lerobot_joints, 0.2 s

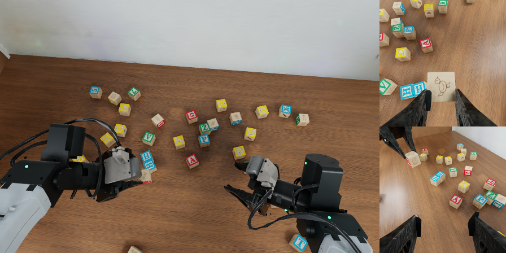R joints 1 78 40 -11 -58 -41, 302 -98 175, 33 86 -39, 92 -38 -5, 62. L joints 1 80 54 -46 43 68, 285 138 155, 23 -68 -69, -96 -29 -2, 32. Camera 152 -12 747, 43 5 -90, 10 -99 -1
{"right_j1.pos": 1.5, "right_j2.pos": 77.9, "right_j3.pos": 40.2, "right_j4.pos": -10.5, "right_j5.pos": -58.3, "right_j6.pos": -40.9, "right_grip.pos": 59, "left_j1.pos": 0.5, "left_j2.pos": 79.8, "left_j3.pos": 53.7, "left_j4.pos": -45.6, "left_j5.pos": 43.3, "left_j6.pos": 67.7, "left_grip.pos": 31}

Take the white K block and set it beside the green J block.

{"right_j1.pos": 4.4, "right_j2.pos": 84.7, "right_j3.pos": 49.3, "right_j4.pos": -20.5, "right_j5.pos": -62.2, "right_j6.pos": -53.6, "right_grip.pos": 50, "left_j1.pos": -5.3, "left_j2.pos": 83.8, "left_j3.pos": 59.7, "left_j4.pos": -46.3, "left_j5.pos": 43.5, "left_j6.pos": 66.1, "left_grip.pos": 0}
